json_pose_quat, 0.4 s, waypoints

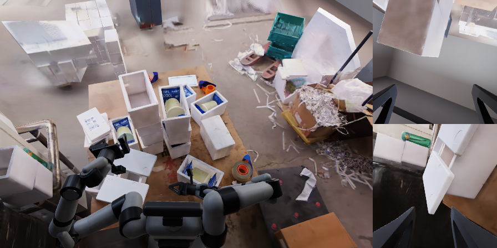R 217 29 249, 17 97 -19, 29 -24 -93, 42. L 278 249 646, 94 3 -35, -13 95 -28, 89. Camera -151 -27 1382, 57 -1 -82, 1 -100 2
{"right": {"position": [0.217, 0.029, 0.249], "rotation": [0.614, -0.770, -0.062, -0.160], "gripper": 0.042}, "left": {"position": [0.278, 0.249, 0.646], "rotation": [0.563, -0.135, 0.811, -0.077], "gripper": 0.089}}

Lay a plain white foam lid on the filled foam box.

{"right": {"position": [0.189, 0.073, 0.253], "rotation": [0.666, -0.737, 0.011, -0.113], "gripper": 0.043}}
